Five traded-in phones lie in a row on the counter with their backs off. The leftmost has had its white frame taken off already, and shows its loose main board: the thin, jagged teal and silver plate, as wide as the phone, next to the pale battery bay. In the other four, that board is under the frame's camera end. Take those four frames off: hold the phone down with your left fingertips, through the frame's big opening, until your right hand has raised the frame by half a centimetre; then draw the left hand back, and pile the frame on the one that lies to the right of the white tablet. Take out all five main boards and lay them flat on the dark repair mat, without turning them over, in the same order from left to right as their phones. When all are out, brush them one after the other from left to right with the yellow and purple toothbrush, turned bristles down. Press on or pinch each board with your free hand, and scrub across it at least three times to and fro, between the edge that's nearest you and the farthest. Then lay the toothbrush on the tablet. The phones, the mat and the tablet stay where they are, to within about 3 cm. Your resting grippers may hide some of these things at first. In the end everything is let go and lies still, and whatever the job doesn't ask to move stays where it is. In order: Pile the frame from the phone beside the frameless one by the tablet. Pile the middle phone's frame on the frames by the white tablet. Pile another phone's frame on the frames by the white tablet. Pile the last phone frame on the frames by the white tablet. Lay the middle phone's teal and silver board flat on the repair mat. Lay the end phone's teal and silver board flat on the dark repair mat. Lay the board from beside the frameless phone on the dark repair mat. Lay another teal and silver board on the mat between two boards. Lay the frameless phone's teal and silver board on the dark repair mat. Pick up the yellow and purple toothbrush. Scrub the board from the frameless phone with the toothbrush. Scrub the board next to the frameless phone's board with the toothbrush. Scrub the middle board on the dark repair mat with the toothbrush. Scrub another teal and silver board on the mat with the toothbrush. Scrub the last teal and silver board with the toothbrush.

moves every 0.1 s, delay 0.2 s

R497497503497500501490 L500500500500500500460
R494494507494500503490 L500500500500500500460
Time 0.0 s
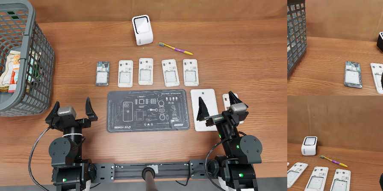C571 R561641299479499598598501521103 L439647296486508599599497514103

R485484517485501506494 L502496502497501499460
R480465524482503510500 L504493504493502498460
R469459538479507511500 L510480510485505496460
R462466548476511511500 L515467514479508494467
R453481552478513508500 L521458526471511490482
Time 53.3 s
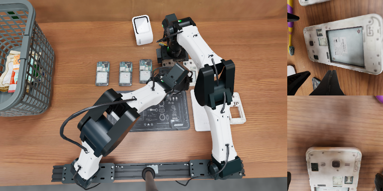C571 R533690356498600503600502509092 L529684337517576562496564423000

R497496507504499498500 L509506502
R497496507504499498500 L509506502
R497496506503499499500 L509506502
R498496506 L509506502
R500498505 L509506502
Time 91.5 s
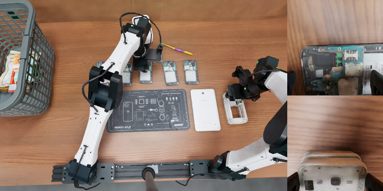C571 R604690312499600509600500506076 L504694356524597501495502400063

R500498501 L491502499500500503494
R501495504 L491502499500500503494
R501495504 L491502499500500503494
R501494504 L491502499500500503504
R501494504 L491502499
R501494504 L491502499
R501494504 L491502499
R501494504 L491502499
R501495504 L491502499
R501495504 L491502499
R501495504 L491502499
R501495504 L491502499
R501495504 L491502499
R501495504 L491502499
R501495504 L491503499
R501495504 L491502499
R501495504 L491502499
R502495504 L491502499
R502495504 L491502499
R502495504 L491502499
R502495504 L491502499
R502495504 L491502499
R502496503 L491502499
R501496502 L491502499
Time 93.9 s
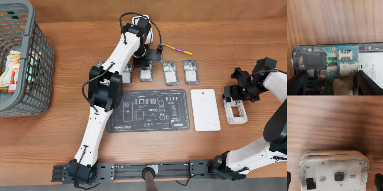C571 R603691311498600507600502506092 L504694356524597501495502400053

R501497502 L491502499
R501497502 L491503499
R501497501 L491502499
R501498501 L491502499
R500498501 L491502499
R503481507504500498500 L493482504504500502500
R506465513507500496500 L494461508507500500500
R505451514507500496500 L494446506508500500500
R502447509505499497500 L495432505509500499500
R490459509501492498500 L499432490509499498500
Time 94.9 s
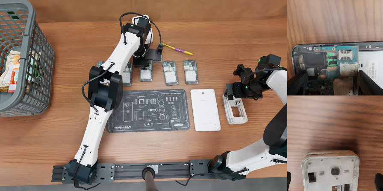C571 R604682314500599512600499506092 L503693355522598501495502400053

R481469514499485498500 L501436478509498497500
R468487525497473498500 L503452451505497497500
R461500532496464497500 L507471433502495498500
R455515535493456497500 L508486419498495499500
R453523534490452496500 L507491417497494500500
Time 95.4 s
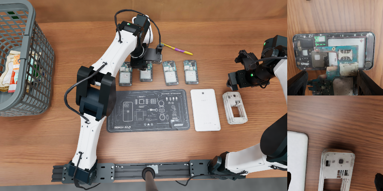C571 R595667323499599514596497526092 L503681343523597504496505400053

R455519537492449495500 L504492430499493499500
R457514540495448495500 L503491443502492498500
R457511541496447494500 L502499464503493498500
R457512541496447494500 L500507479502494499500
R459516539496450494500 L498507491502495499500
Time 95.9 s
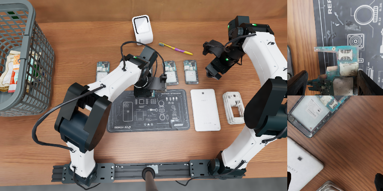C571 R574670340496600506562498578092 L505685314522598501500501400053

R463520537497453494500 L497504495502497499500
R473532528497462495500 L499498497
R480543521497470495500 L499495497
R491551509495480496500 L499494497
R498553502495488496500 L499494497
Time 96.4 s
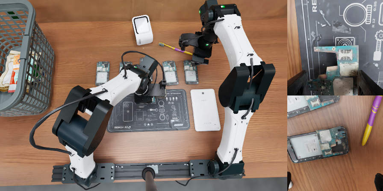C571 R558674355498600504513496599092 L505690312523597502502502400053

R502544498496493497500 L499493497
R503540490494495497500 L499493497
R503533488493496497500 L500492499
R503527489493497497500 L500491500
R503523490494497497500 L501491500
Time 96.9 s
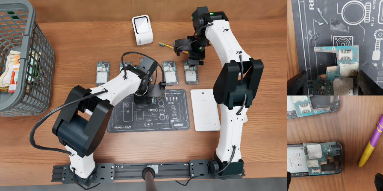C571 R557684357498600505505495600092 L505690312522597502503501400053

R503523491494498497500 L501491500
R503523490494498497500 L501491500
R503523491494498497500 L501491500
R503523491494498497500 L500491500
R503523491494497497500 L500491500
R503523491494497497500 L501491501
R503523491494498497500 L501492501
R503523491494498497500 L501492501
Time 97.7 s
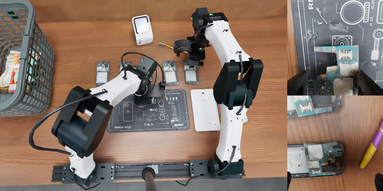C571 R557684357498600505505495600092 L505690311522597502503501400053

R503523491494498497500 L501492501
R502523491494498497500 L501492501
R503523491494498497500 L501492501
R502523491494498497500 L501494501
R502523490494498497500 L500497500
R502523491494498497500
R502523490494497497500
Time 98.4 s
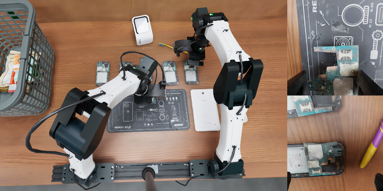C571 R557684357498600505505495600092 L505688312523597504503503400053

R502523491494498497500
R502523490494498497500
R502523491494498497500
R502523490494498497500
R502523490494497498500
R502523490494497498500
R502523490494498498500
R502523490494498498500
R502523491494498498500
R502537486491496496487 L499503499
R501551482488495495487 L498507498
R501555481488495495493 L498511498
R501552481489495496500 L498512498
R502541485492496497500 L498512499
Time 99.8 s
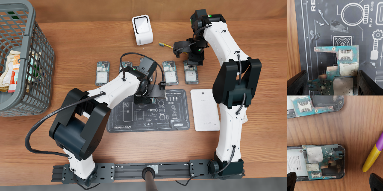C571 R557690356500600502504498600080 L505690311524597504503504400053

R503533487494497497500 L498514498
R502520492496498498500 L498512498
R502507495498500499500 L497511497497500502500
R502506496 L497511497497500502500
R501506496 L497511497497500502500
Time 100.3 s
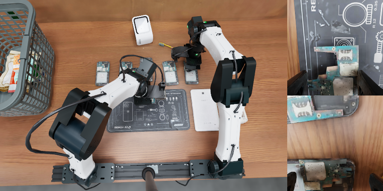C571 R556694356500600501503499600080 L505691312525597506503505400053

R501507496 L497511497497500502500
R501507496 L497510497497500502500
R501507496 L497511497497500502500
R501507496 L498510497497500502500
R501506496 L498510497497500502500
R501506496 L498510497497500502500
R501507496 L498510497497500502500
R502507496 L498510497497500502500
R501507496 L498508498
R501507496 L499503499
R501507496
R501507496
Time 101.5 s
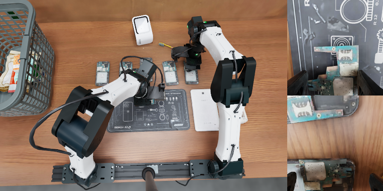C571 R556694356500600501503499600080 L505693311523597504503503400053

R501507496
R502507496
R502506496
R501506496
R501506496
R501506496
R501506496
R501506496
R501506496
R502506496
R501506496
R501506496
R501505497
R501505497
R501507496
R501510494497499499500
R502509494497499499500
R502509494497499499500
R501506496498499499500
R501504498499499499500
R501504498
R501504497
R501504497
R501504497
R501504498
R501504497
R501504498
R501504497
R501504497
R501504497
R501504497
R501504497
R501504497
R500504497499500500467 L500500500500500500530
R500504497499500500467 L500500500500500500530
R500504499499500500483 L500500500500500500516
R501504500499500500493
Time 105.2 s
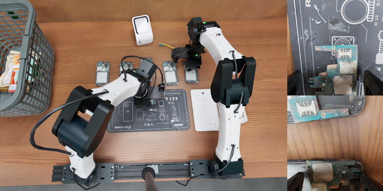C571 R557695355500600500502500600054 L505693311523597504503503400082

R501503500500500500493
R500503500500499500493
R500504500
R501504500499500500504
R501504500499500500490
R500503500
R500504500500500500504
R501503500
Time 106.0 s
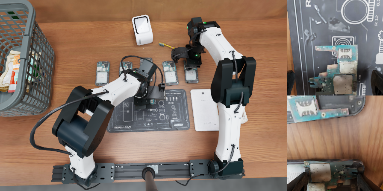C571 R557695355500600500502500600054 L505693311523597504503503400082

R501503500
R501504500
R500485505503500500500 L504483506503500498500
R499466511506499501500 L508465513506500496500
R501453511507499501500 L505453512506500496500
R503440513508500501490 L500444509507500496500
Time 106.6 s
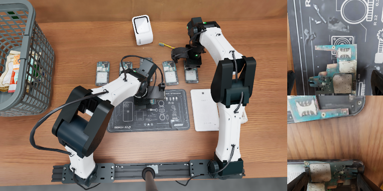C571 R557695354501600499502501600054 L505692312523597504503503400082

R504439509509500501504 L493447511506501497500
R504441506509499501500 L487453517506501498500
R497456488507499501500 L474471533504502502500
R490471472505498501490 L464484545503503506500
R483485449 L457498559502504509500
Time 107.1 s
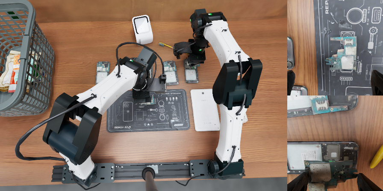C571 R557681353501600500502499600054 L502675316522597505504504400082

R473494436500498501504 L452512562500506513500
R470498430499499501500 L451516561499507514500
R471499432499500501500 L453514560500507513500
R474501444 L461513554501507511500
R476503455502503501500 L467514547502507510500
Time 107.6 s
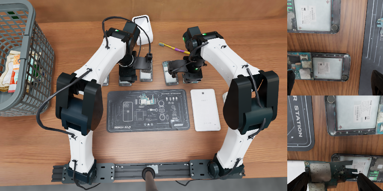C571 R548682325502600498495502600054 L485678340509600501501501400082

R481511474503504501500 L481521531502506507500
R485516486502504501500 L491526518502504505500
R491514496502504501500 L496523508500503503500
R495510499501504501500 L498518505
R497506500500503500500 L499511504
